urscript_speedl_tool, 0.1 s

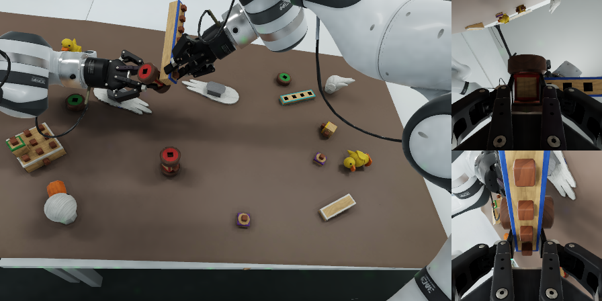R -43 532 548, -75 60 -26, 55 80 24, 32. L -92 570 553, 100 -6 -5, 3 -33 94, 32. Camera 714, 14 84 53, 99 -16 0

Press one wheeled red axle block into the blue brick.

speedl(in_tool([0.000, 0.000, 0.000, 0.00, 0.00, 0.00]), a=5) # right
rq_move(255) # right
speedl(in_tool([-0.012, -0.002, 0.015, 0.00, 0.00, 0.00]), a=5) # left
rq_move(255) # left
